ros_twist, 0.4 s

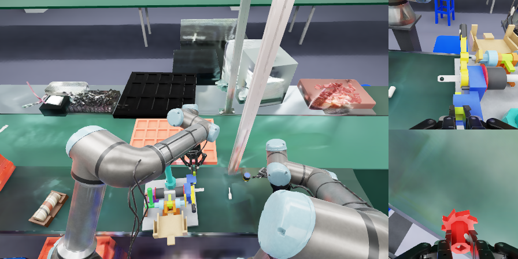R 343 -360 62, -40 -26 -88, 68 -73 -9, 27. L 474 40 99, -67 -9 -73, -14 99 0, 14. Camera -59 10 974, 68 4 -73, 5 -100 0

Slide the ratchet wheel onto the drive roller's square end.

right_twist: {linear: {x: 0.005, y: 0.045, z: 0.006}, angular: {x: 0.26, y: -0.04, z: 0.09}}
right_gripper: {position: 0.000}
left_twist: {linear: {x: 0.000, y: 0.000, z: 0.000}, angular: {x: 0.00, y: 0.00, z: 0.00}}
left_gripper: {position: 0.000}
